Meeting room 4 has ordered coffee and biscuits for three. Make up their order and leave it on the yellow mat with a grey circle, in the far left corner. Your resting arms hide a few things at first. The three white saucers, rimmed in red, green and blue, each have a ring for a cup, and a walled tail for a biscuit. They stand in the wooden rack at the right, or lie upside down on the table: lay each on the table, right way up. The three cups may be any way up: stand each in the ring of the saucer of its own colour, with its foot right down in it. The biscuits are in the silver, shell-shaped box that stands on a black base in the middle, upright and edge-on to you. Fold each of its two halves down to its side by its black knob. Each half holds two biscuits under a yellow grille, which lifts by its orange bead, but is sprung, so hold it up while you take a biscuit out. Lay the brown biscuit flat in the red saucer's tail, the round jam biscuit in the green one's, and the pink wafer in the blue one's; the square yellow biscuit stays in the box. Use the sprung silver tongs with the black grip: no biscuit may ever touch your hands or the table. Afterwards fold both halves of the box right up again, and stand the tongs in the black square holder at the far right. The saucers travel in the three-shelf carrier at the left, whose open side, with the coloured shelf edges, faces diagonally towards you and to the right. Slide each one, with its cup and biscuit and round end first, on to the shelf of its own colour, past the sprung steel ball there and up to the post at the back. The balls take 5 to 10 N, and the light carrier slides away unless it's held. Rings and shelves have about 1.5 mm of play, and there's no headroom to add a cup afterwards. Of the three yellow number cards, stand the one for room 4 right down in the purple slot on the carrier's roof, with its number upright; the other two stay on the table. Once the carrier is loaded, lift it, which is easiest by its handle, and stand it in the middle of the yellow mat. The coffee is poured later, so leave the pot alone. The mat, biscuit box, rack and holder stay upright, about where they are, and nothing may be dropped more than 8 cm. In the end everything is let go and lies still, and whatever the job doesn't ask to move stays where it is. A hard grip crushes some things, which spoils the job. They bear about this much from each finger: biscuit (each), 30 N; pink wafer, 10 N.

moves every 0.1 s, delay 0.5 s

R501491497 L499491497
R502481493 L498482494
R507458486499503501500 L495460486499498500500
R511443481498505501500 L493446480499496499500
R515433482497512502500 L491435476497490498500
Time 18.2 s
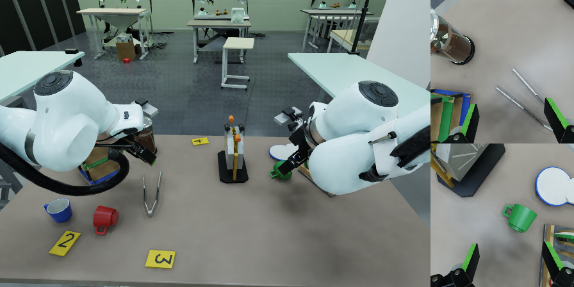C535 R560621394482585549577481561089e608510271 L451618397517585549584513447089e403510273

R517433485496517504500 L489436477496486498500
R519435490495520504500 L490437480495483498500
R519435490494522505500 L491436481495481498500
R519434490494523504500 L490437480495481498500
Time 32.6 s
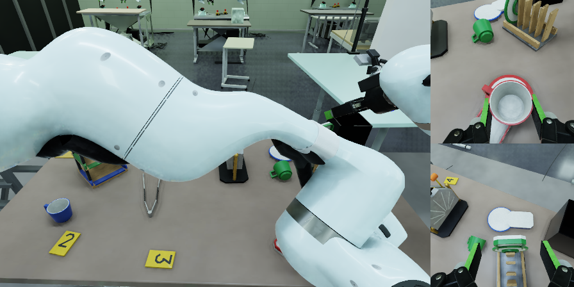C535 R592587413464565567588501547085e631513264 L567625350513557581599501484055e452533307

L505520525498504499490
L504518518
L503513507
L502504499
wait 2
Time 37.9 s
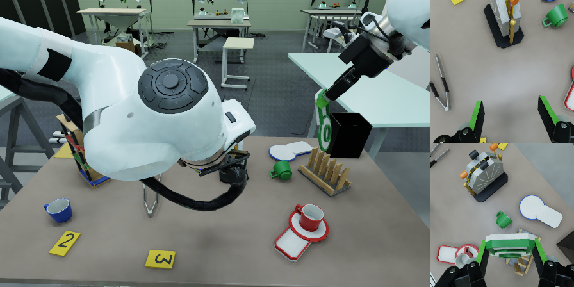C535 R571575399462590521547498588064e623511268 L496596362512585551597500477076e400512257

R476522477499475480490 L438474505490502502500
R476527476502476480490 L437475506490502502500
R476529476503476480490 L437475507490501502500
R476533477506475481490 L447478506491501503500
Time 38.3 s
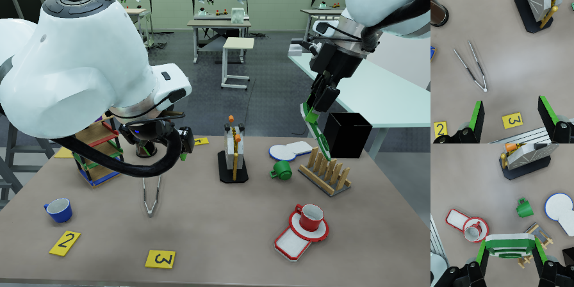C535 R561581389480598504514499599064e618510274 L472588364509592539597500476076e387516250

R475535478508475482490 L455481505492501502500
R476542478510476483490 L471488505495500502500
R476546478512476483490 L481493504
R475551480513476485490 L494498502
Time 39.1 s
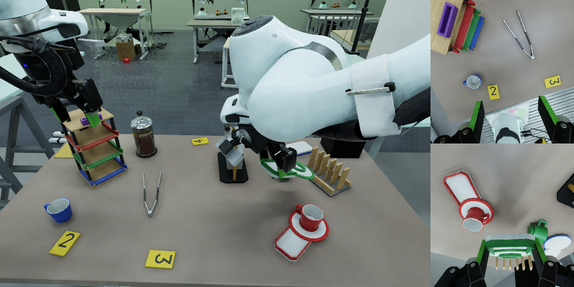C535 R538612366531592525437500578064e604510278 L432572367505598517597500474076e379519246

R491532497506493496490 L499499501
R496515504503498499490
R497512502
R499506501
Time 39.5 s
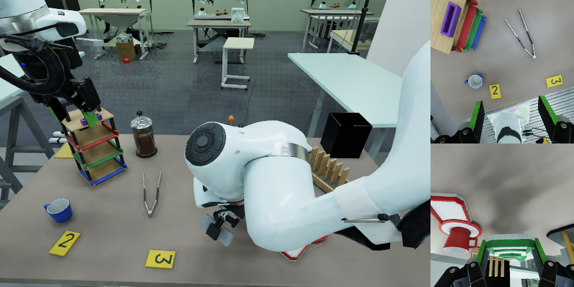C535 R529633358533581548417500556064e596511281 L431572367505598517597500474076e380519246

R499501503
R499499502
R499499502
R499499502
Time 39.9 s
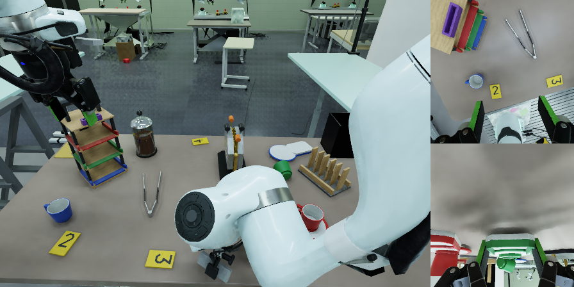C535 R527644356533577554414501550064e588513285 L431572367504598518597500474076e379519246

R499499502
R500499502
hold
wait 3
R500500500500499500521
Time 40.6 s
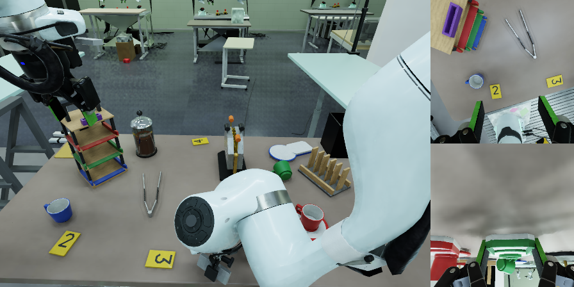C535 R527644357532577555414500550064e587513286 L431572367504598518597500474076e379519246

R500499500500499500521
R500499500500500500521
R500499500500500500513
R500492498
R499485497
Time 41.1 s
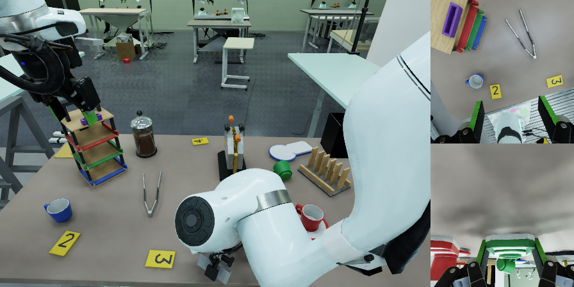C535 R527644357532577555413500550068e587513286 L431572367504598518597500474076e379519246

R499468496499501500500
R500459496
R510452514497504501500
R521454530496507503500
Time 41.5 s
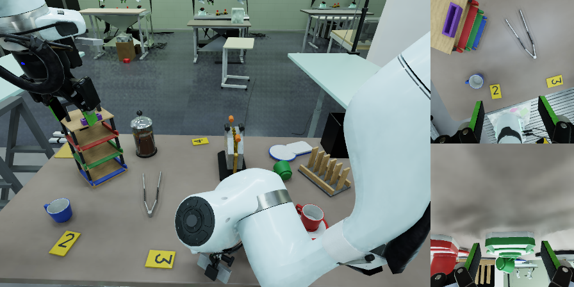C535 R526643357532577555413500550085e589512285 L431572367504598517597500474076e379519246

R528459545494509504500
R527463544494508503500
R527471544494509503500
R529476549494510504500
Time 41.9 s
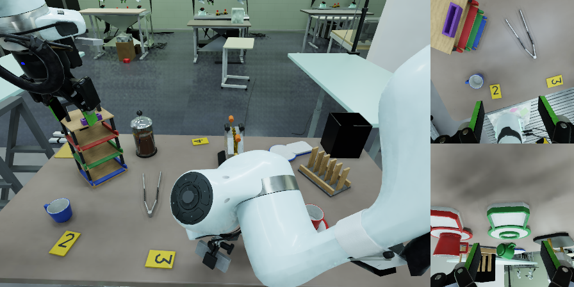C535 R527627357533578554415500552085e596511280 L431572367504598517597500474076e379519246

R531485553494510505500
R531490554494510505500
R530496554494510505500
R530500555494511506500
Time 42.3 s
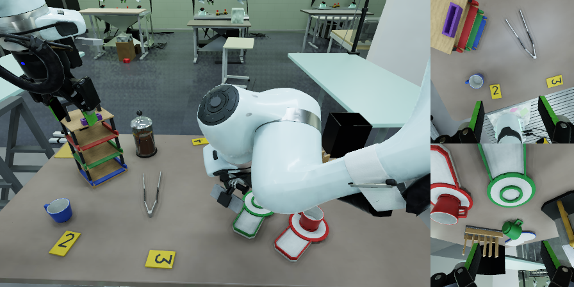C535 R541610379535584541424500565085e602510280 L431572367504598517597500474076e379519246

R530507555495511506500
R530511554495510506500
R529520552496509506500
R527526551496509506500
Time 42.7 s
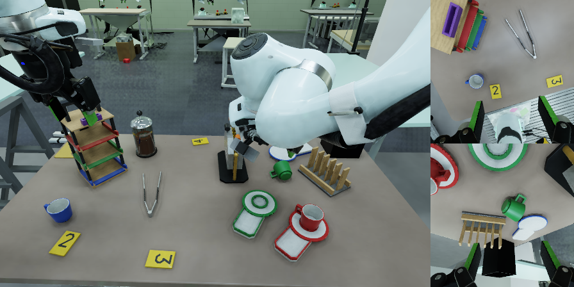C535 R556606402534590528436500577085e599512289 L431572367504598518597500474076e379519246

R525534548497509506500
R523536546497508506500
R519531538497506505500
R515526531498506504500
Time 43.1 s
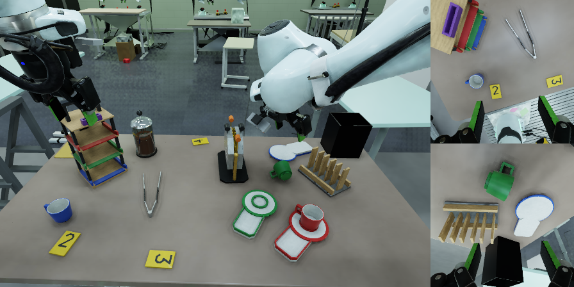C535 R569612423529594518449500586085e594517304 L431572367504598518597500474076e379519246

R508516520499504502500
R505510512499502501500
R501503504
hold
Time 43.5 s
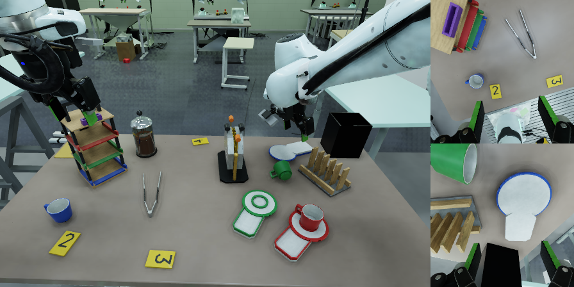C535 R579625439524596511458500591085e590524318 L431572367504598518597500474076e379519246

hold
hold
R500509500
R501518500
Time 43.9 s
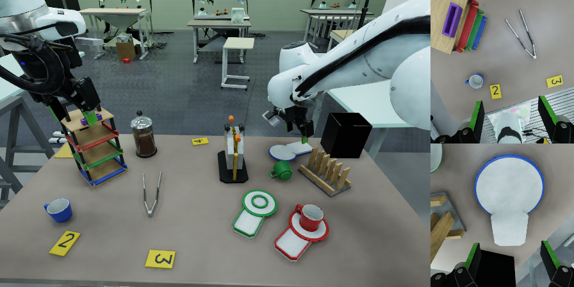C535 R582630445523597509462500592085e589530325 L431572367504598518597500474076e379519246

R503530502
R504534503
R503527503
R502518502
R500506501500501501460
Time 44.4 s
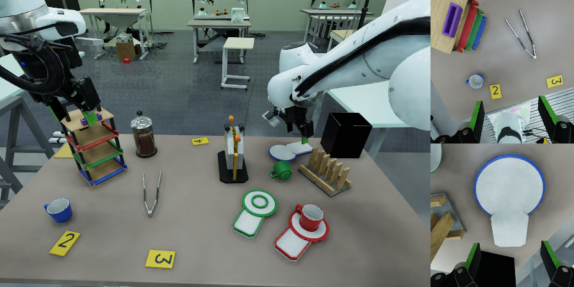C535 R582633445523597509462501592085e589531327 L431572367504598518597500474076e379519246

R500502500500501501460
R500500501501500500460
R499501500500499500460
R500501500500500500460
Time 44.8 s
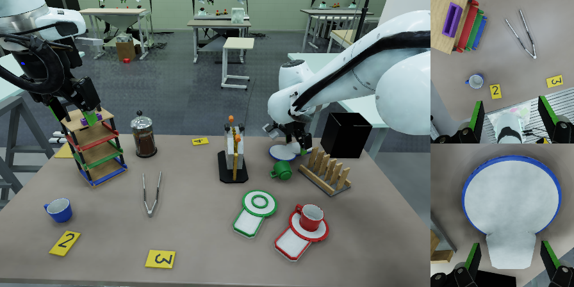C535 R583644445523597509461501592085e588534330 L431572367504598518597500474076e379519246

R500501500500500500460
R500501500500500500460
R500492500 L508496500501503497500
R500484500 L515493499502506495500
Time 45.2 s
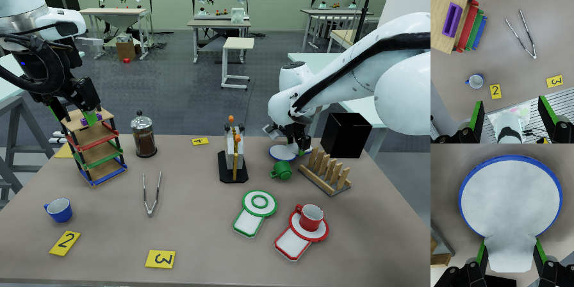C535 R583645446522597509462500592065e589534330 L431572367504598518597500474076e379519246

R498465498499500501490 L535486496506512487500
R497452495498501502490 L549482493509516482500
R483448481491505508490 L559489491510518477500
R472452469484508513490 L560499492509519477500
